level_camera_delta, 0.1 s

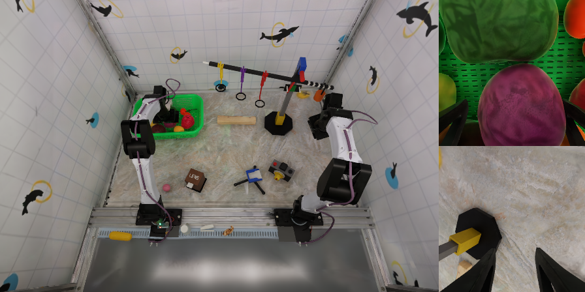R 397 778 521, 11 91 41, 28 36 -89, 37. L -308 896 674, -1 96 26, 100 0 2, 87. Camera 945, -3 87 50, 100 4 0

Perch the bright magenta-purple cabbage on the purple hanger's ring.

R500500500500500500499 L502502500500501500501
